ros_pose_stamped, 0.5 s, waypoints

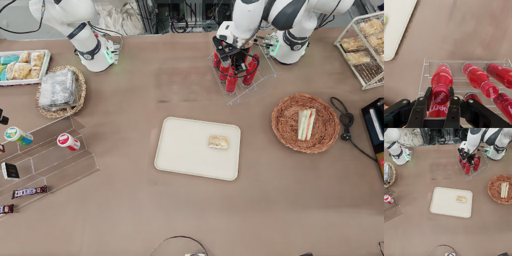R 239 -332 207, -1 1 -100, -95 -31 0, 29. Camera 806 -494 950, -37 -3 -93, 0 100 -4
pose: {position: {x: 0.2392, y: -0.3319, z: 0.2067}, orientation: {x: -0.809, y: 0.588, z: 0.007, w: 0.002}}
gripper: {position: 0.0285}

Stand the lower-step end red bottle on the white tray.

pose: {position: {x: 0.3884, y: -0.4388, z: 0.2527}, orientation: {x: -0.805, y: 0.593, z: 0.000, w: 0.001}}
gripper: {position: 0.0005}
